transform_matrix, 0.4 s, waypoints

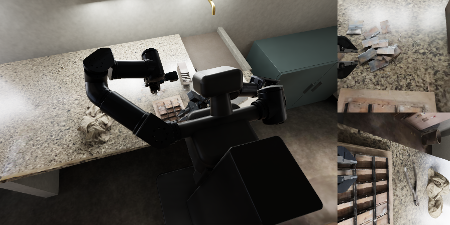R 198 62 34, -3 78 -63, 100 2 -2, 19. L 411 174 56, 36 1 -93, -93 -3 -36, 15. Camera -270 266 904, 51 -14 -85, -26 -96 0
right matrix: 0.000 1.000 -0.029 0.198 0.631 0.022 0.775 0.062 0.776 -0.019 -0.631 0.034; gripper: 0.019
left matrix: 0.034 -0.934 0.355 0.411 -0.999 -0.031 0.014 0.174 -0.002 -0.355 -0.935 0.056; gripper: 0.015

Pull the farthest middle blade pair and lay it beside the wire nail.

right matrix: 0.023 0.999 -0.039 0.195 0.668 0.014 0.744 0.053 0.744 -0.044 -0.667 0.018; gripper: 0.018
left matrix: 0.022 -0.999 0.035 0.302 -1.000 -0.022 0.003 0.116 -0.003 -0.036 -0.999 0.056; gripper: 0.016
